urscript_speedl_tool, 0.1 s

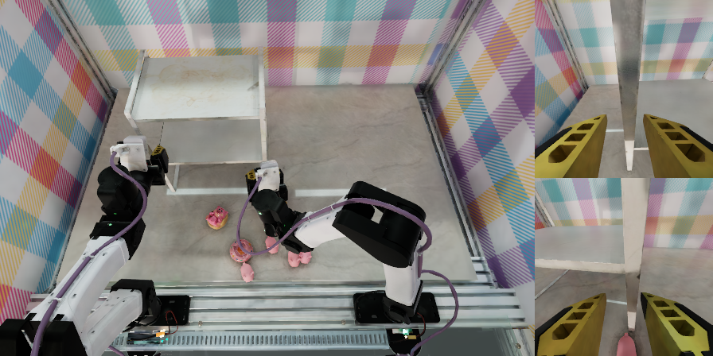R -24 744 446, -20 20 96, 98 1 20, 43. L -301 637 448, -2 18 98, 100 2 1, 43. Camera 854, -1 87 50, 100 1 0

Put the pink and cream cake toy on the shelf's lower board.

speedl(in_tool([-0.004, -0.003, -0.054, -0.05, -0.04, 0.02]), a=5) # right
rq_move(135) # right
speedl(in_tool([-0.045, -0.002, -0.040, 0.00, -0.19, 0.01]), a=5) # left
rq_move(135) # left
